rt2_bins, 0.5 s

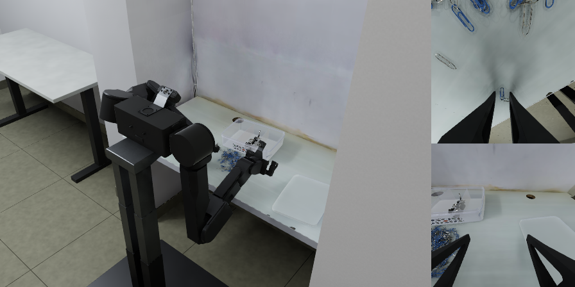R 443 -231 120, 93 0 -36, 0 -100 1, 99. L 330 86 15, 0 1 -100, -75 -66 0, 24. Camera -818 -1002 1214, 63 53 -56, 65 -76 0

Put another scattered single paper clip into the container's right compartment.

0 128 128 128 128 128 128 2 129 129 130 128 128 128 189
